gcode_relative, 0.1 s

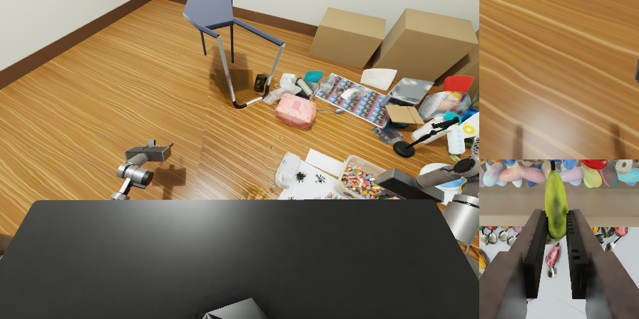R 319 -607 137, 0 1 -100, -55 -83 0, 11. L 601 392 116, 76 0 -65, -1 -100 -1, 92. Base. Camera 144 -1 833, 46 -1 -89, 0 -100 1

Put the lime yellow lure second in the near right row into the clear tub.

T1 G91 G1 X15.6 Y-8.5 Z-5.3 A0.0 B0.3 C0.0 S6.8
